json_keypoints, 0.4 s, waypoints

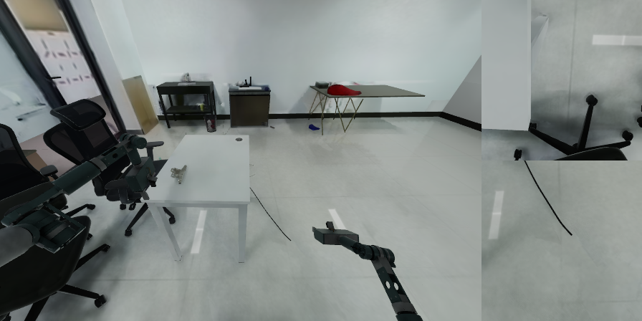R 589 -401 -100, 72 2 -69, -1 -100 -4, 80. L 676 464 91, -1 0 -100, -100 -7 1, 80. Base. Camera 102 0 671, 82 2 -57, 1 -100 -1
{"right": {"points": [502.2, -404.0, -16.5, 589.1, -351.2, -97.5, 588.3, -451.1, -101.8]}, "left": {"points": [676.8, 463.7, 211.0, 626.1, 460.9, 91.3, 725.9, 467.5, 90.6]}, "base": [0.0, 0.0, 0.000]}

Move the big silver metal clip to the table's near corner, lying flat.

{"left": {"points": [676.8, 463.8, 210.8, 626.0, 461.0, 91.2, 725.8, 467.6, 90.5]}, "base": [18.8, -5.2, 0.000]}
